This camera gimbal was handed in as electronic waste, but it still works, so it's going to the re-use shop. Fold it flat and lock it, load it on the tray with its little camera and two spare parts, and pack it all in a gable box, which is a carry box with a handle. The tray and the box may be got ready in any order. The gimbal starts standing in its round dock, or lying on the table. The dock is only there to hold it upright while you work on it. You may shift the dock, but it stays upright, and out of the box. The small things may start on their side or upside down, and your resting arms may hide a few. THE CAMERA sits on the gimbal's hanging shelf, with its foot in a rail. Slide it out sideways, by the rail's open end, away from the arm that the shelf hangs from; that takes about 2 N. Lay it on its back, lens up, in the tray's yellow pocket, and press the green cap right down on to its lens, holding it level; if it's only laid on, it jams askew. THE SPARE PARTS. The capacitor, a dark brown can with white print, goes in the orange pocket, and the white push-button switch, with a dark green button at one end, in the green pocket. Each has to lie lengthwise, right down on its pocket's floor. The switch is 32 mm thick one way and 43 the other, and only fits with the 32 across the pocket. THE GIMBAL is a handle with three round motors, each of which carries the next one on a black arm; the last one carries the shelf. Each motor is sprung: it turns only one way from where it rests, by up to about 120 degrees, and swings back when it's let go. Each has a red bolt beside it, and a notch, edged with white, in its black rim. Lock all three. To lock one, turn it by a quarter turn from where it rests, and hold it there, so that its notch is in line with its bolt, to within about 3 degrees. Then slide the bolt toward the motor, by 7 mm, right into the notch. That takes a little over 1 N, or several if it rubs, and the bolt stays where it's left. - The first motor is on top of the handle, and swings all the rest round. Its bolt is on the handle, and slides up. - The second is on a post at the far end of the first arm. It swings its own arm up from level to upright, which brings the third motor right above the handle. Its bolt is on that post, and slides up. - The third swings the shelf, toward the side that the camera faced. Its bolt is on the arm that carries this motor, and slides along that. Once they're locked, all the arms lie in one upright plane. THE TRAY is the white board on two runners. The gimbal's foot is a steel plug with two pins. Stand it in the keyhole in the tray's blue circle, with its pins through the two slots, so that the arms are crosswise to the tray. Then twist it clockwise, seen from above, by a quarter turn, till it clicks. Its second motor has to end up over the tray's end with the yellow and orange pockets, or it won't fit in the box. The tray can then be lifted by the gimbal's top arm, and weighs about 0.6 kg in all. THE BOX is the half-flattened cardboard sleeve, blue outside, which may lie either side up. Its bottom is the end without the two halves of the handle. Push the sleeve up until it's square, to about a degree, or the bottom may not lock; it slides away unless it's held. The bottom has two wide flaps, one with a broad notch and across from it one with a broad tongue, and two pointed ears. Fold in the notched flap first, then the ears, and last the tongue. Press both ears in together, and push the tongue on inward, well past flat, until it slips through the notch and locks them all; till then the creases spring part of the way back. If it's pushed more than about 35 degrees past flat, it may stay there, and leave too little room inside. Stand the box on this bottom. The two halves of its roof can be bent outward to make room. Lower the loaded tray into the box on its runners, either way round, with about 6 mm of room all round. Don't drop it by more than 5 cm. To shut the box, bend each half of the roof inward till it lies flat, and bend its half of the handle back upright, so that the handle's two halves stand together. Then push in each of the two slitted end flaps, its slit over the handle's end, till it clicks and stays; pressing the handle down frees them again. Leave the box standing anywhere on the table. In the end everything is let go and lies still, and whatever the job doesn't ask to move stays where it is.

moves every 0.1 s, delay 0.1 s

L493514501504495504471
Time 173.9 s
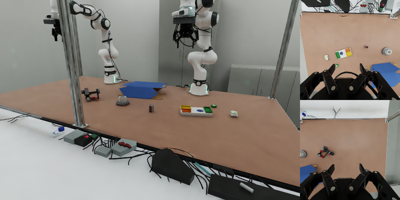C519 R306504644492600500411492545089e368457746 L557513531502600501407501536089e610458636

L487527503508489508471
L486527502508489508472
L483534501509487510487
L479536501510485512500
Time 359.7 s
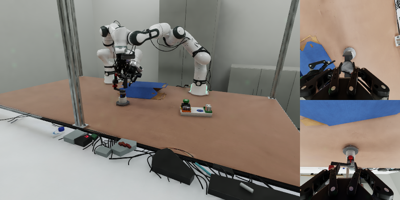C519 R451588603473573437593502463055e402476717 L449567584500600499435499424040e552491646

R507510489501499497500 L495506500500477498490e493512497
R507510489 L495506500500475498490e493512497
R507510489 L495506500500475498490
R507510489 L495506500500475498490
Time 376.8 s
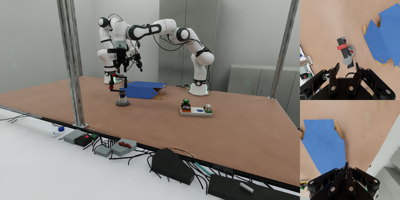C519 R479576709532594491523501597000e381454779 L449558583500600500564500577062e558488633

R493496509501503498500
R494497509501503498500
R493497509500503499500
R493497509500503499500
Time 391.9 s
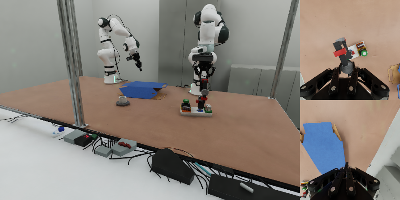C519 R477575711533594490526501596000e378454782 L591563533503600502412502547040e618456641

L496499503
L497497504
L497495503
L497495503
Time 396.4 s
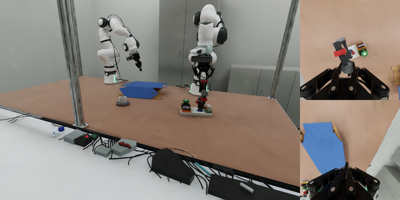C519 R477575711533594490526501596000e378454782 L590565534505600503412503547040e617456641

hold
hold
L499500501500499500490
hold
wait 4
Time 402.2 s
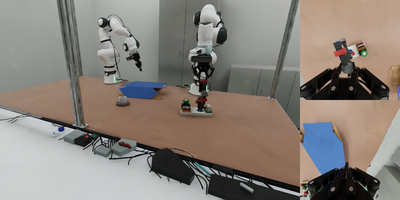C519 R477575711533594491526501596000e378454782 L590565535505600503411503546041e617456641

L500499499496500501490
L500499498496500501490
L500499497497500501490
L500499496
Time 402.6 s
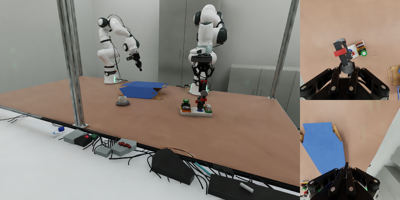C519 R477575711533594491526501596000e378454782 L590565535504600502411503546041e618456642

L500500496
L500500495
L500500495
L500500495
L500500495
L500500495
L500500496
L501501498
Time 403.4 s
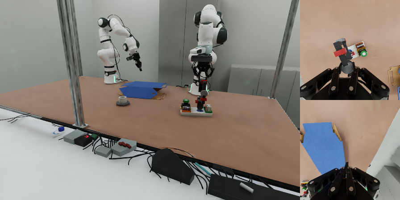C519 R477575711533594491526501596000e378454782 L589564535504600501411503546041e618456642

hold
hold
hold
L502499500
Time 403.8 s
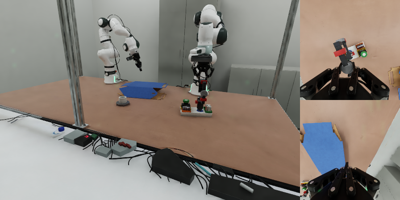C519 R477575711533594491526501596000e378454782 L589565534503600500411503546041e618456642

L502499500
L502499500
hold
hold
hold
hold
hold
L500500499
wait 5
L499501499
L499501499
L499503499
L499505499
L499506499
L499508499
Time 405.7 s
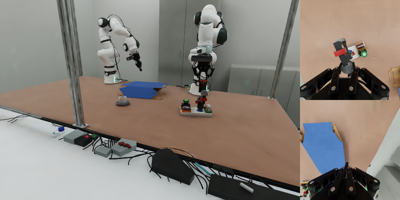C519 R477575711533594490526501596000e378454782 L590565535504600500411503546041e619456643

L499508499
L499509499
L499508498
L499507498
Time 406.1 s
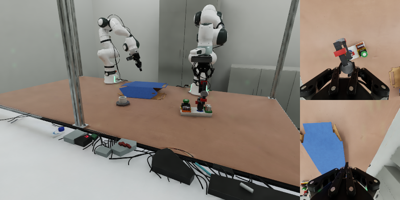C519 R477575711533594490526501596000e378454782 L590566535504600500411503546041e619456643

L500505497
L500505497
L500505497
L499505497
L499505497
L499505497
L499505497
L499504497
L499504497
L499504497
L499504497
L499504497
L499504498
L500503498
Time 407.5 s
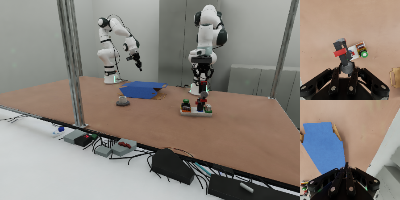C519 R477575711533594490526501596000e378454782 L590567535504600499411504546041e618456642

hold
hold
hold
L499498499
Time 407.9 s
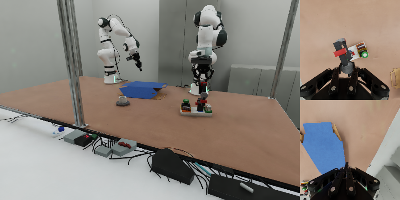C519 R477575711533594490526501596000e378454782 L590568534504600499411504546041e618456642

L499498499
L499498499
L499498499
L499498499
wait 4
L500502500
L500505501
L500507501
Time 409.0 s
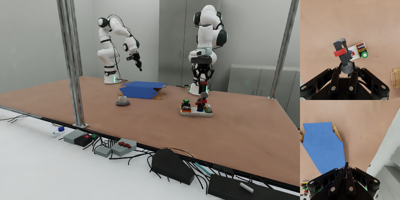C519 R477575711533594490526501596000e378454782 L590568534504600500411504546041e618456641

L500509501
L500508501
L500507501
L500505501
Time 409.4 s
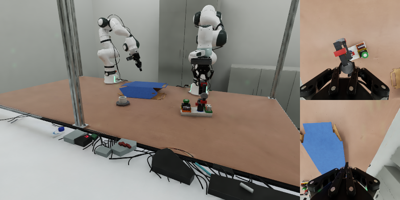C519 R477575711533594490526501596000e378454782 L590569534505600500411504546041e617456641

L500505501
L500504501
L500503501
L500503501
L500503501
L500503501
L500503501
L500503501
L500503501499509500490
L500503501499517500490
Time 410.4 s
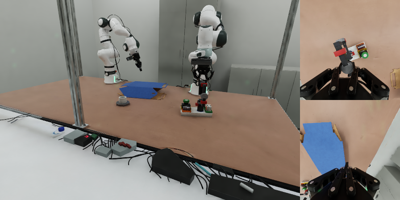C519 R477575711533594490526501596000e378454782 L590569534504600500411504546041e617456641

L501503502499523500490
L501503503499526500490
L501503504500527500490
L501502505500527500490
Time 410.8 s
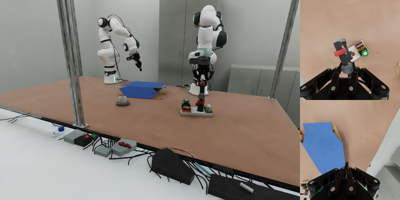C519 R477575711533594490526501596000e378454782 L589569533504600499423504563041e617456641

L501501506500528500490
L502501506499528500490
L502500507499528500490
L502499509500528500490
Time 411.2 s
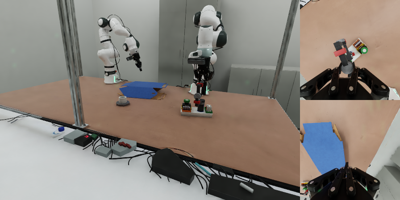C519 R477575711533594490526501596000e378454782 L589569532503600498442504581041e617456641

L501499511500529499490
L501499511500529499490
L500499511500529499490
L501499511500529499490
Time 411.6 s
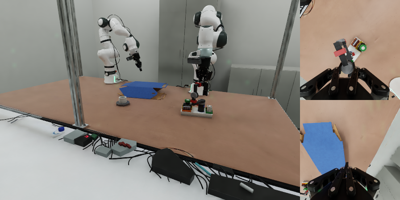C519 R477575711533594490526501596000e378454782 L589569532502600496466504594041e618456641

L501499511500529499490
L501499511500529500490
L501499511500529500490
L501499511500529500490
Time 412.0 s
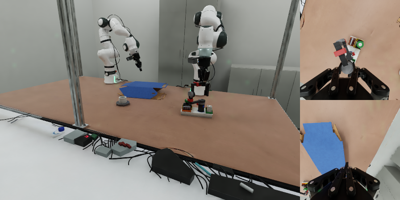C519 R477575711533594490526501596000e378454782 L589569533502600496490504599041e618456642

L501499511500528500490
L501499510501528500490
L502499510501528500490
L501499510501528500490
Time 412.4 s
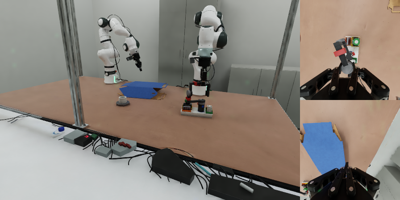C519 R477575711533594490526501596000e378454782 L590569533501600496521504598041e619456643

L501499510500528500490
L501499511500528500490
L500499511500520501490
L500499510501512501490
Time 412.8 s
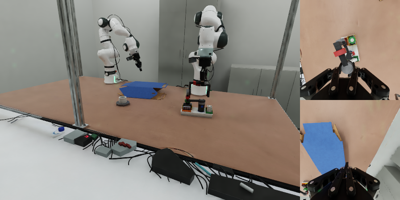C519 R477575711533594490526501596000e378454782 L590569533500600495546504589041e619456643

L499499510501507501490
L499499510501504500490
L499499510501503500490
L499499510
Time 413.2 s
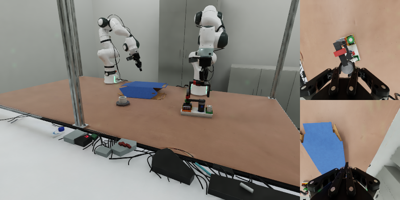C519 R477575711533594490526501596000e378454782 L590569533500600495551504586041e620455643

L499499510
L499499510
L499499510
L499499510
L499499509
L499499508
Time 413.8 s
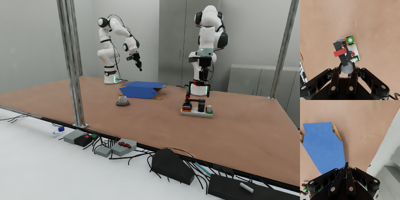C519 R477575711533594490526501596000e378454782 L590569534499600496552504585041e620455643

L500499506
L501499504
L502499502
L502499502
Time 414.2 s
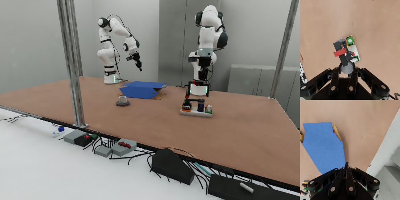C519 R477575711533594490526501596000e378454782 L589569535498600496553504585041e621455644

L502499501
L503499499500504499490
L503499497500509499490
L504499495500512499490
L504499493500514499490
L504499493500510499490
